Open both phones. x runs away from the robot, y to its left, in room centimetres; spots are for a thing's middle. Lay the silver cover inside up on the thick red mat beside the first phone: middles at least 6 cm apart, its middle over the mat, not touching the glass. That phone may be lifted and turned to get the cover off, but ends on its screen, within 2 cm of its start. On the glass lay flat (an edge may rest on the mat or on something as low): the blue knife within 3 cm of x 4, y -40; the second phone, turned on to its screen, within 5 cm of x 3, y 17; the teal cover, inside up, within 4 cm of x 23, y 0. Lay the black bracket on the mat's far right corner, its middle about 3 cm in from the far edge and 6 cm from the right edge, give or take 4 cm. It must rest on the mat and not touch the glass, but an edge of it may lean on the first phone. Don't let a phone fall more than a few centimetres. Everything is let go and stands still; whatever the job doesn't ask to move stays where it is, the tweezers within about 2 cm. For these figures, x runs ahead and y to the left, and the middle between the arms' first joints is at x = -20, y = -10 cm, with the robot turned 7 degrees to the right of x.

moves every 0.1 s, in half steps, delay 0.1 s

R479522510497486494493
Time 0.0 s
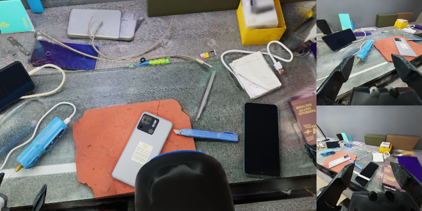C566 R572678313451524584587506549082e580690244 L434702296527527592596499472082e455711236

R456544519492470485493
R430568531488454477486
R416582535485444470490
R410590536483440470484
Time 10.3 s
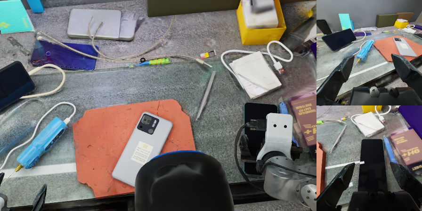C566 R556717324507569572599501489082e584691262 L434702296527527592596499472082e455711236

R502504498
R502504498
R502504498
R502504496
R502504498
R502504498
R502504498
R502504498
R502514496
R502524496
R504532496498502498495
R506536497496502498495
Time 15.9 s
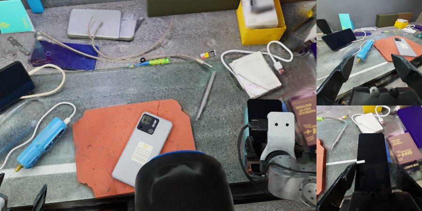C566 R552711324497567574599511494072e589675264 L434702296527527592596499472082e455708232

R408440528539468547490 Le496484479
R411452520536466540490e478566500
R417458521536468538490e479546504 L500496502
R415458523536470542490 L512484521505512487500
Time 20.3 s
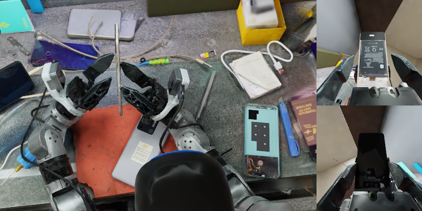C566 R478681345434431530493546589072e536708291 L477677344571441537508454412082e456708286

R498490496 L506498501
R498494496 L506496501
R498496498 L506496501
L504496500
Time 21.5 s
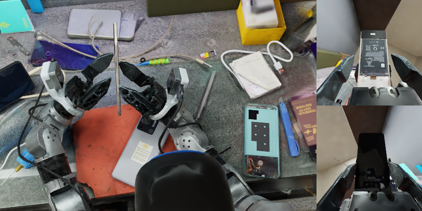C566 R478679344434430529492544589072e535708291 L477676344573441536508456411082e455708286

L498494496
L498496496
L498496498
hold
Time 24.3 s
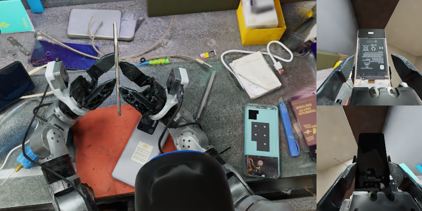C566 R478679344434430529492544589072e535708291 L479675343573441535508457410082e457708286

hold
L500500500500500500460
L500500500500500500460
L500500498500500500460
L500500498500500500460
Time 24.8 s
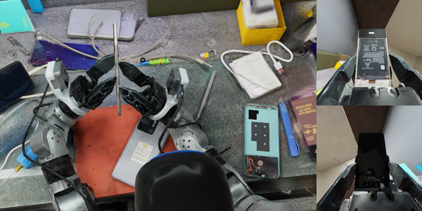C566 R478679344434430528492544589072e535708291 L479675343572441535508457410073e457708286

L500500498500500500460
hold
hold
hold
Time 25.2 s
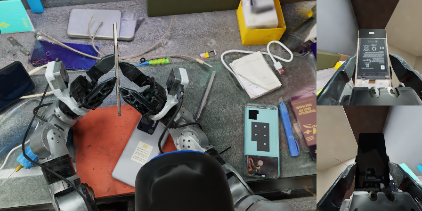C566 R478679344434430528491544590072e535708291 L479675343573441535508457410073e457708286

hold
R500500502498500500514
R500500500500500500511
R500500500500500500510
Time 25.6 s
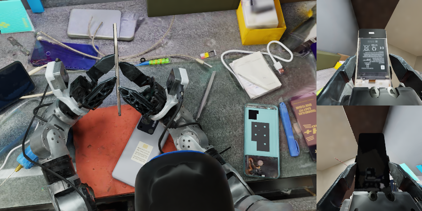C566 R478679344434430529492544589081e535708291 L479676343573441536508456411073e457709285

hold
R500504498 L498496500
R500504498 L498496500
R500504498
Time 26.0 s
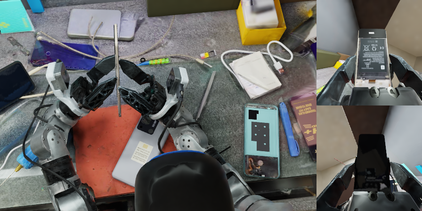C566 R478679344435430528492544590082e535708291 L479676343573441536508456411073e457709285

R500504500
R500504500
R515518496
R527532491
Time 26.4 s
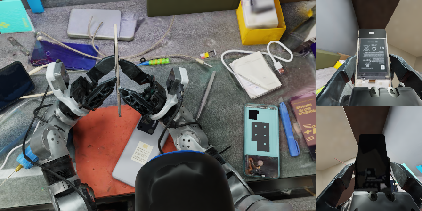C566 R478679344435430528492544590082e537708291 L479676343572441536508456411073e456709285

R536542482514490483500 L483512486498496516490
R537540476528480469500 L467526472495494532490
R533542477535476456500 L451542452489492549490
R519534478535474456500 L444550444486490557490
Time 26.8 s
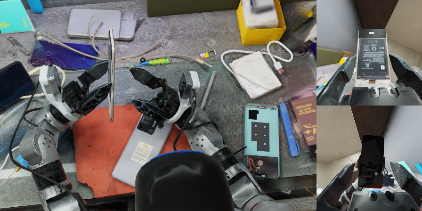C566 R484685341425435516490535593082e542708292 L475678340578451539516456412073e451708282

R510520479537472458500 L438552439483488561490
R512522483535474458500 L436552439485488561490
R514522485535476458500 L434550440485488561490
R514520485535476456500 L432552440485488561490
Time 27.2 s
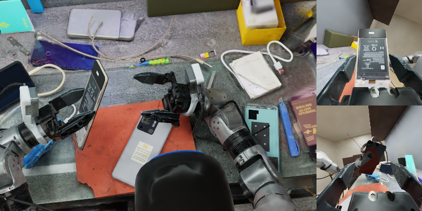C566 R486689336410459486479514597082e549701300 L463689328588491547540458418073e438703268

R515518488537478456500 L428550442487486561490
R515518490537478458500 L426550442489486563490
R517516490537478458500 L424546443489484563490e470444420
R517516492537478458500 L422546443489484565490e479440419
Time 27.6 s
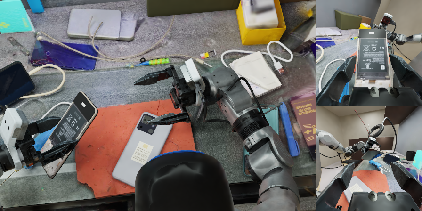C566 R488692333407490465465498594082e552693306 L451699317581529551558468425073e432696255

R519516492537478458500 L422542443491484565490
R517516494535478458500 L421538447495486564490
R519514494537480458500 L419546451493486564490
R519514496539480458500 L421552451493486564490e508468443
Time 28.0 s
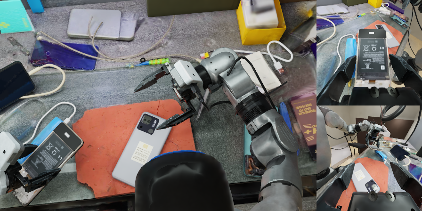C566 R491695331415523452449489585082e553684310 L440708306562559551571486431073e430688243

R519512494539478458500e508434519 L441556467495488544490e511480455
R519512494539478458500 L462554484501492526490
R517512490534478462500 L476542499505494513490
R515514492534478462500 L480542496499492508490
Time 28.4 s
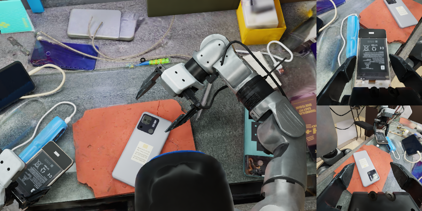C566 R494697329434556449432486572082e552674313 L435717302550570552573498432073e432687238

R515514496539478460500 L482524496497494506490
R515514496539478460500 L482512496497494506490
R512518497541480458500 L480504496498494504490
R510520497541480456500 L480502496500494504490
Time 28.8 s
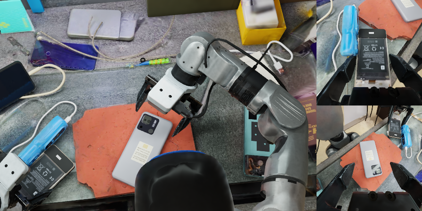C566 R496701326461581456417490556082e550666315 L435720302550570551573498432073e432688238

R500532496543480456500e470450501 L480500496500494504490e497482494
R490544495543478458500e456454501 L482500496499494506490e497482492
R480556496527488473500 L484500496498492504490
R470562501513498489500 L486500498500492502490
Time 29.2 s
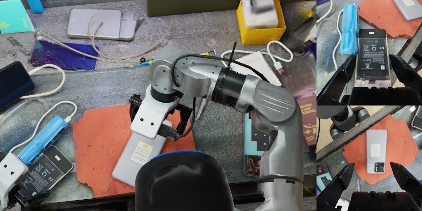C566 R495708323490596472408502538082e544660315 L434720302549570551573499432073e432687237

R469544509506508503500 L484500496498494504490
R473530511504510504500 L485500494498494504490
R484510514504510504500e488496499 L485500494498494504490
R488500515502508504500e494490499 L485500494500494502490
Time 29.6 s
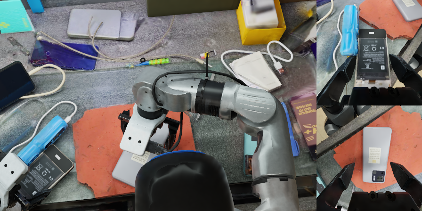C566 R491716322492596474408503539082e539662315 L434720302549571551573498432073e432687237

R494492515501508506500 L484500496500494502490
R493490511499508508500 L484500496500494504490
R493486511501506508500 L482500496498492504490
R491486511501506506500 L485500494498494504490
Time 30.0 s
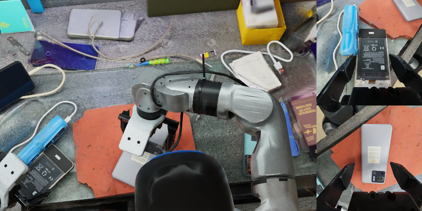C566 R492717322492596475408503539082e538661315 L434720302549570552573499432073e432687237

R491486511501506506500 L485500494498494504490
R491488511501506506500 L484500496500494504490
R491486513501508506500 L484500496500494504490
R491486513501508506500 L484500496500494504490
R491486511501508506500 L485500494498494504490
R491488511501506506500 L485500494498494504490
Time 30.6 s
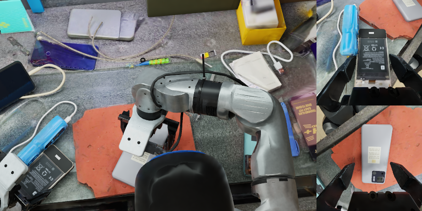C566 R492717322493596475408503539082e538661315 L434720302549571551574498433073e432687237

R491488511499506506500 L486498496
R491486511501506506500 L486498498
R491486511501506506500 L486498498
R493486511501506506500 L486498498
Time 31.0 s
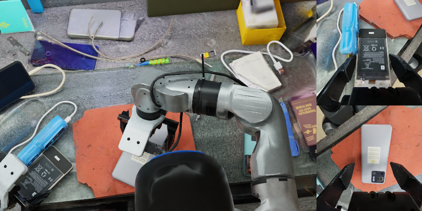C566 R491717322493596475408503539082e538661315 L434720301548571551574498433073e432686237

R493486513501508506500 L486498498
R493486513501508508500 L488498499
R493486513501508508500 L490498499
R491486511501506506500 L492500499
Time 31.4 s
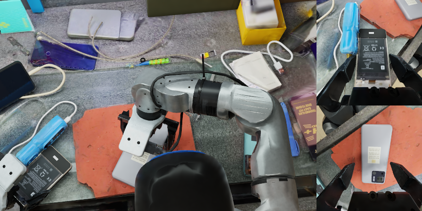C566 R492716323492596475408503539082e538661315 L433720301548571552575499433073e432686237

R491488511499506506500 L494500499
R491488511499506506500 L494500499
R491488513501508506500 L494500499
R491488509501506506500 L494500499
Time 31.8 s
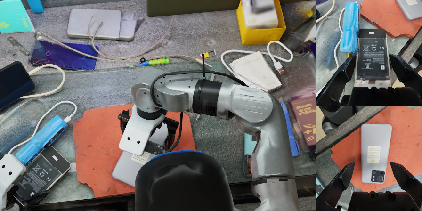C566 R491717323492596475408503539082e538661315 L433720301547571552575498434073e432686237

R491488509501506506500 L494500499
R491486511501506506500 L496500500
R493486511501508506500 L496500500
R493486513501508506500 L496500500
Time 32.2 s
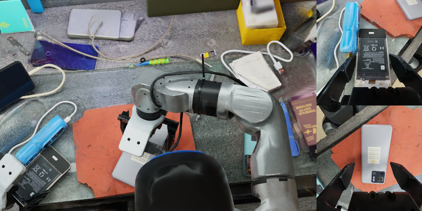C566 R491717322492596475408503539082e538661315 L433720301547571552575499434073e432686237

R493486513501508506500 L496500500
R491488511499506506500
R491486511501506508500
R491486511501506508500 L496500500
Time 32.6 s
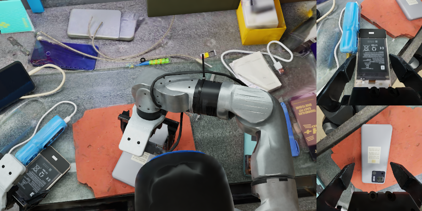C566 R491717323492596475408503539082e538661315 L433720301547571552575499434073e432686237

R491486511501506506500
R491488511499506506500
R491488511499506506500
R491486513501508508500
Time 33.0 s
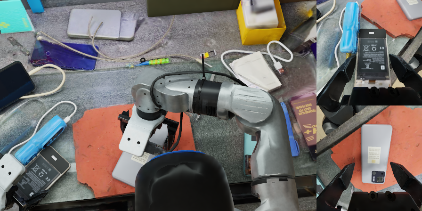C566 R491717323492596475408503539082e538661315 L433720301547571552575499434073e432686237

R491488511501508506500 L500508500
R491488511501506506500 L500516500
R491488511499506506500 L502524500
R491488511499506506500 L504526498
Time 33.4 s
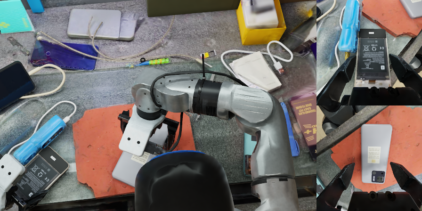C566 R491717323492596475408503539082e538661315 L432722301546572552576499435073e432686237

R493486511501508506500 L506518499
R493488509501506506500 L506510499
R493488509501506506500 L506504501502502500514
R491486511501506506500 L506502501502502500510
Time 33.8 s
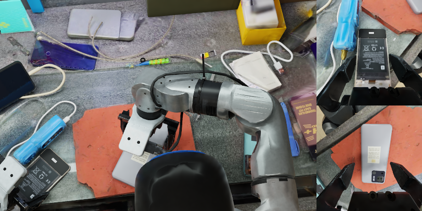C566 R491717322493596475408503539082e538661315 L432724301545572552576500435073e432687237

R491486511501508506500 L506502501502502498509
R491486513501508506500 L506502501
R491488511501506506500 L506502499
R491486511501506506500 L504504498
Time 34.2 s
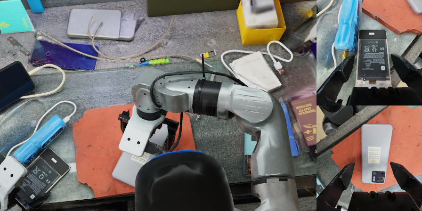C566 R491717322493596475408503539082e538661315 L432724302545572553576501435081e432688237

R491486513501506508500 L506504499
R491486513501506508500 L506504499
R491486511501506506500 L506504497
R493488513501508506500 L506504497
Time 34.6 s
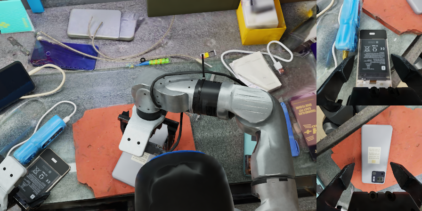C566 R491717322493596475408503539082e538661315 L432724302545572553576501435081e432688237

R493488513501508506500 L506504497
R493486513501508506500 L506504497
R493486513499508506500 L506504499
R493488513499508506500 L506504499
R491488513501506508500 L506504497
R491488509501506508500 L506504497
R491488509501506506500 L506504497
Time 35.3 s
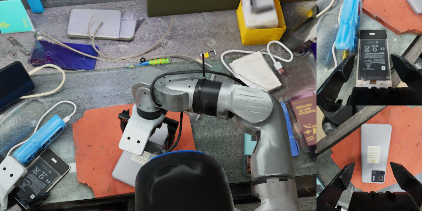C566 R491716323492596475408503539082e538661315 L432724302545572553576501435081e432688237

R493488511499506506500 L506504497
R493488511499508506500 L506504497
R491488511501506506500 L506504497
R491488511501506506500 L506504499
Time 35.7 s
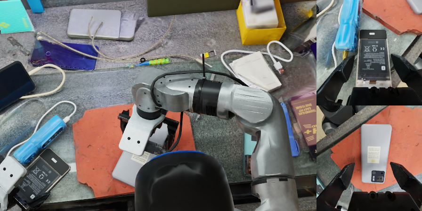C566 R491716323492596475408503539082e538661315 L432724302545571553576501435081e432688237

R491488511501506506500 L504502498
R491488511501508506500
R493488511501508506500
R488502515503510508500 L502490500
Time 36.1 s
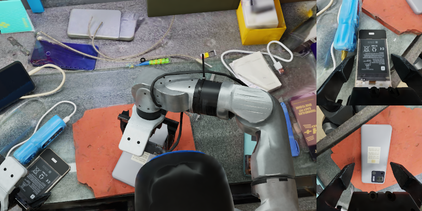C566 R491717322492596475408503539082e538662315 L432724302546571553576500435081e432688237

R484514520505514511500 L502480498
R486522521505514511500 L502464500
R490522519505512509500 L500452502
R492510517503508506500 L500448504
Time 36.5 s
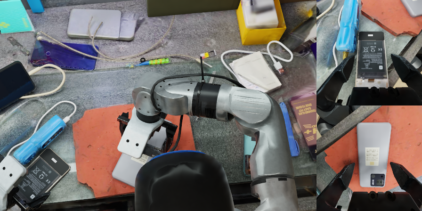C566 R490720323489596476409500542082e538663315 L433721301546572552575500434081e432686237

R492500515502506504500 L500450502
R492492515502506504460 L500458502
R494492515501508506460 L500466502
R495492513501508506460 L500480502
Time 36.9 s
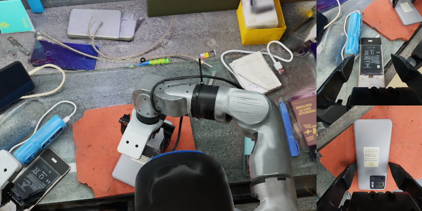C566 R490722323489596476409500542074e537664315 L432713301546572553575500434081e431683237

R495492513501508506460e500490500 L500488502
R495492513502508504460e500490500 L500494502
R496492516502508504490 L500496500
R496492516502508504490 L500496500
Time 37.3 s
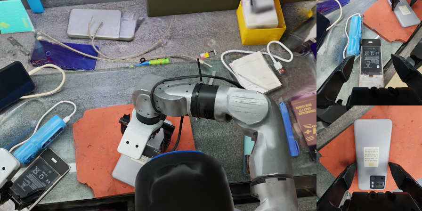C566 R490722323489597476409500542074e537663315 L432712301546571553575500434081e431683237

R496492516502508504490 L500496502
R496492516502508504490
R496492516502508504490
R496492516502508504490
R495492513502506504490
R495492508
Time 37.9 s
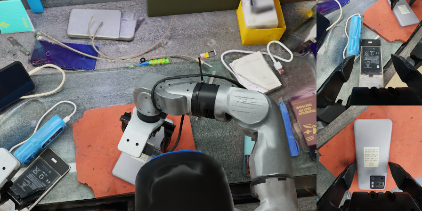C566 R490722324488597477410499544074e537663315 L433712301546571553575500434081e431683237

R494494503
R494494499
R494494499
R494494499
R494494499
R494494499
R494494499
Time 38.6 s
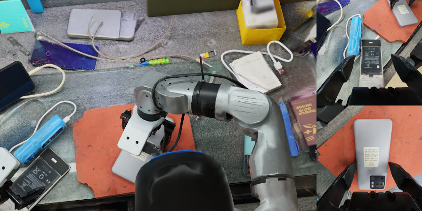C566 R490721325487597477411499545074e538663315 L432712302546571553575500434081e431683237

R496496500
hold
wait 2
R498478500
R500456500
